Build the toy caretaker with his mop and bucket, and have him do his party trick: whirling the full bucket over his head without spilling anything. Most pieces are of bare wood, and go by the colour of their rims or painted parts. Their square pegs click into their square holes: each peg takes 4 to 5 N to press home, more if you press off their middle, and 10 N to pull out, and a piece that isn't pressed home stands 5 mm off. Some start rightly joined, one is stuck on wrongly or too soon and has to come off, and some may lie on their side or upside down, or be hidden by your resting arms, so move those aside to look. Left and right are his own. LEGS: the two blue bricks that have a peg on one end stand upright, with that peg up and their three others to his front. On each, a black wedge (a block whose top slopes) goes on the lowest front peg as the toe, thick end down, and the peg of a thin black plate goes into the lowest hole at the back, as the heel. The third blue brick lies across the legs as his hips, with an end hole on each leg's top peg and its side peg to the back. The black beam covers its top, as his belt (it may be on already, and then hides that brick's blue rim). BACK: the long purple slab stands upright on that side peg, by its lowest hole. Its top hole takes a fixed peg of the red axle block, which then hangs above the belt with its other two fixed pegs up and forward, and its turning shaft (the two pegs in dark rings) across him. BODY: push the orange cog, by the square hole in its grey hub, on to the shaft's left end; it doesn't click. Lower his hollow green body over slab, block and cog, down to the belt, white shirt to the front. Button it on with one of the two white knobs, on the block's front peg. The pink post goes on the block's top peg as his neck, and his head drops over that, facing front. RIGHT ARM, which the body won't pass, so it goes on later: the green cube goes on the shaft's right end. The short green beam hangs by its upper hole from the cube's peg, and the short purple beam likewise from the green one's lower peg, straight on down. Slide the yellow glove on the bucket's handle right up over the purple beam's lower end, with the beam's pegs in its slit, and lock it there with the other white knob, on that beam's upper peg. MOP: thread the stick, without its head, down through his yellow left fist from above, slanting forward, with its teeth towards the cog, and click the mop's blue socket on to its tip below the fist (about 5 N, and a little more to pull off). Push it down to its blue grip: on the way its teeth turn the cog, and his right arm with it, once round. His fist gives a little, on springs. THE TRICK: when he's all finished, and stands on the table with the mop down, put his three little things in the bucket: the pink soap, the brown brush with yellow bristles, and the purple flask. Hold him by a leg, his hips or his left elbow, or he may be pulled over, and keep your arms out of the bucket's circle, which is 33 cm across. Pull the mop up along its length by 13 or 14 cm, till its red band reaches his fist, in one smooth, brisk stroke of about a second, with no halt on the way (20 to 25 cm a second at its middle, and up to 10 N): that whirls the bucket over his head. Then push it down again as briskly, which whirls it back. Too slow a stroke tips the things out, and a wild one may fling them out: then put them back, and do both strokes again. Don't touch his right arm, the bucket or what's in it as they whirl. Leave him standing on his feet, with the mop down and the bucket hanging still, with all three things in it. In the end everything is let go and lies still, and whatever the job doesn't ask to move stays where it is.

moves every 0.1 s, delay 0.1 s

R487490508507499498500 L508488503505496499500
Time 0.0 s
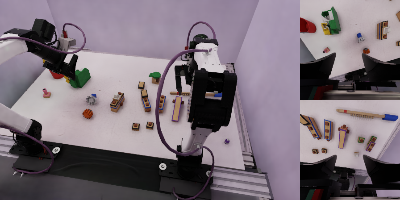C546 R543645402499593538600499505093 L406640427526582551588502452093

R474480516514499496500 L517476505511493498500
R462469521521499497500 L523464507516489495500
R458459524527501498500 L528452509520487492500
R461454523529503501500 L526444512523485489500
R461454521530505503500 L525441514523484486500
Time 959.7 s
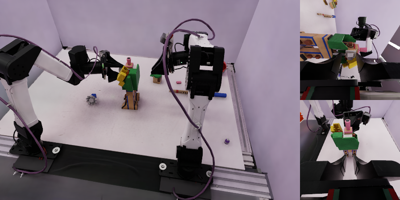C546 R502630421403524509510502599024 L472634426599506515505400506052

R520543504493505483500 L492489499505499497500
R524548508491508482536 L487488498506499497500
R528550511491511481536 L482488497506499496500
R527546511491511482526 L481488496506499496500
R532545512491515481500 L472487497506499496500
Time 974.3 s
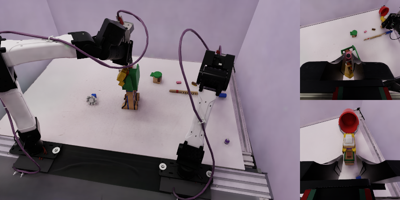C546 R591673460542546578588499453046 L478619427537546581591500458018

R498496500 L499503499
R498496501 L499503499
R498495499 L499503499
R498495497 L499503499
R498495497 L499503499
R498496497 L499503499
R499496499 L499503499
R499497499 L499503499
R499497499501500500473 L499503499
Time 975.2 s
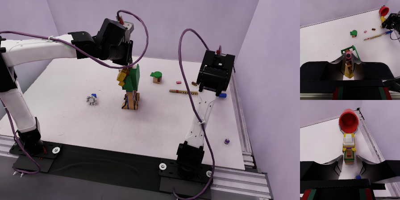C546 R590672459542546578588499453046 L478619427537546581591500458018

R499497499501500500473 L499503499
R499497499501500500480 L499503499
R499497499502500500489 L499503499
R499497499502500500489 L499503499
R499497499502500500489 L499503499
R499497500 L499503499
R499497500 L499503499
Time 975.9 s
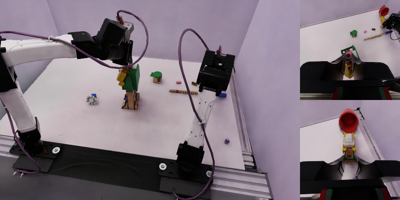C546 R590672459542547578588499453031 L478619427537546581591500458018

R500497500 L499503499
R500497501 L499503499
R500497501 L499503499
R500497501 L499503499
R500497501 L499503499
R500497501 L499503499
R500497501 L499503499
R500497501 L499503499
R500497501 L499503499
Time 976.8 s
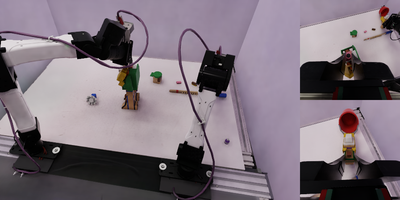C546 R590672459542546578588499453031 L478619427537546581591500458018

R500497502 L499503499
R501497502 L499503499
R501497502 L499503499
R501497502 L499503499
R500497502 L499503499
R501497502 L499503499
R501497502 L499503499
R501497502 L499503499
R501497502 L499503499
R501497502 L499503499
R501497502 L499503499
R501497502 L499503499
R501497502 L499503499
R500497502 L499503499
R501491502 L501488501502500497490
R501485502 L503473503504499493490
R501480502 L505458505507498489490
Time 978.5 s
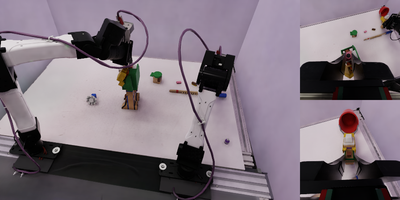C546 R590672459542546578588499453031 L478619427537546581591500458018

R501476502 L506443507509497484490
R493467504502498502490 L510441507510503484490
R486460506504497505490 L514439507510508484490
R483460506505496506490 L517437507511511483490
R471465509507494510490 L519438506511516483490
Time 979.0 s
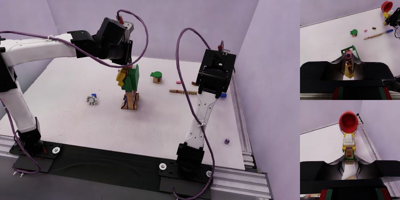C546 R589661459541544580588503454031 L478619427539548579590501456018

R461473510509492514490 L522438505512519483490
R461485509507492514490 L521439503512518483490
R452489509508489516490 L523440502512520483490
R448491506508488517490 L525441501512522482490
R454496503506490515490 L524441501512520482490
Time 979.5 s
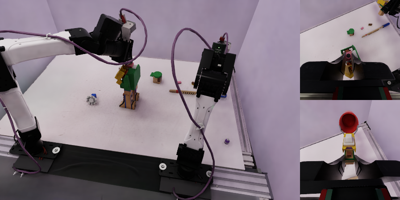C546 R579651461529538588590521461031 L479619428550550571581503441018

R452492503507489516490 L525443499512521482490
R450487505509488517490 L528444497511523482490
R456489504508489515490 L527445497511521481490
R452487504508488516490 L525448497510516481490
R449486504508487518490 L524452497510512481490
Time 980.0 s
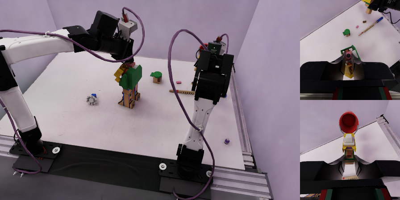C546 R565647462514534593587540473031 L481618429560550562570503429018

R457490502506489515490 L523452497510510480490
R453488502506487517490 L522459497508508481490
R451487502506485518490 L520467497507507483490
R446486501506483521490 L518479496504506487490
R441485500506481522490 L515491495502506491490
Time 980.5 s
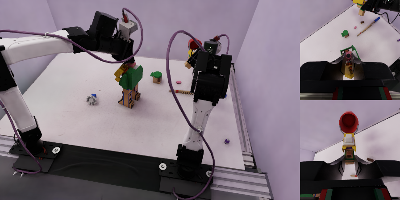C546 R552642463496527596580559487031 L482618428564548561568503427018

R440485498505480523490 L513497495500506494490
R440484496504479523490 L512503494499506496490
R442484494503479523490 L511506493498506497490
R443486493502478523490 L510510492497506498490
R445489491500478522490 L510510492497506498490
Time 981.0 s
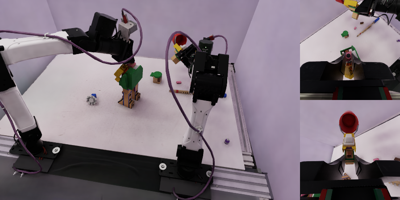C546 R534634463471516595562578506031 L482618428564547561568503426018

R446492489498477522490 L510509492496506498490
R448497488496476521490 L510509493496506498490
R450501487494476520490 L510509493496506498490
R453504486493476519490 L510509493496506498490
R455505486492476518490 L510509493497506499490
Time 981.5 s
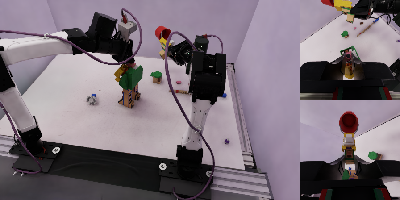C546 R519627459448505585539590518031 L482618428564547561568503426018

R459504485491477516490 L510509492496506499490
R461504485491477515490 L510509493497505499490
R465504484491478513490 L510509493497505499490
R467503485492479512490 L510509493497505499490
R468504484492482509490 L510509493497505499490
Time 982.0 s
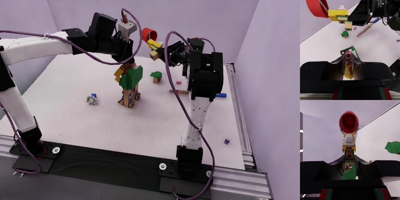C546 R509626453431500572519596518031 L482618428564547561568503426018

R470505484493485507490 L510509493497505499490
R473507485494487505490 L510509493497505499490
R480510490495491504490 L510509493497505499490
R484513491495494502490 L510509493497505499490
R486516491495496501490 L510509493497505499490
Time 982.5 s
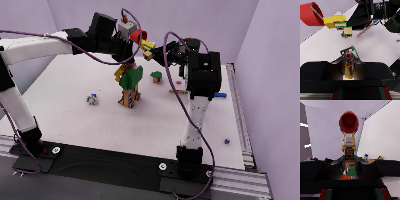C546 R501623448421496561509598518031 L482618428564547561567503426018

R485519491495497501490 L510509493497505499490
R485517490495497500490 L510509493497505499490
R485513491497498500490 L510509493497505499490
R486510491497498500490 L510509493497505499490
R487508491 L510509493497505499490
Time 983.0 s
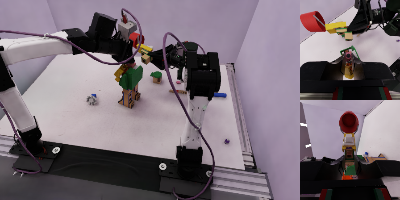C546 R498626445420498560508599515031 L482618428564547561567503426018

R490506494 L510509493497505499490
R492506496 L510509494497505499490
R494506498 L510509494497505499490
R494507499 L510509493497505499490
R494507499 L510509493497505499490
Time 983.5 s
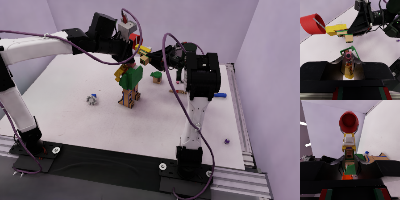C546 R497626444419497559508599515031 L482618428564547560567503426018

R494507499 L510509493497505499490
R494507499 L510509493497505499490
R494507499 L510509493497505499490
R494507499 L510509493497505499490
R496506500 L510509493497505499490
R499505501 L510509493497505499490
R500504501 L510509493497505499490
R501504501 L510509494497505499490
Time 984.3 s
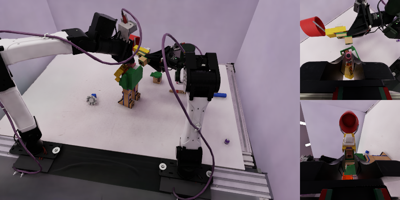C546 R495627443419498558508599514031 L482618428564547560567503426018

R501504501 L510509494497505499490
R500503501 L510509493497505499490
R501503501 L510509493497505499490
R501503501 L510509493497505499490
R501503501 L510509493497505499490
R500503501 L510509493497505499490
R500503501 L510509493497505499490
R500503501 L510509494497505499490
R500503501 L510509494497505499490
R500503501 L510509493497505499490
R500503501 L510509493497505499490
R500503501 L510509493497505499490
R500503500 L510509493497505499490
R500502500 L510509493497505499490
L510509493497505499490
L510509493497505499490
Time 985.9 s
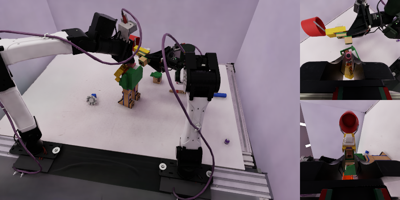C546 R495627443419498559508599513031 L482618428564547560567503426018

L510509493497505499490
L510509493497505499490
R493501503502499500490 L503510496496504498490
R487501505503497500490 L497511499495503498490
R487501505504497500490 L497511499495503498490
R487501507505497499490 L494512500495502498490
R490499510505497499490 L495512499495501499490
R488499510505497499490 L494512499495501499490
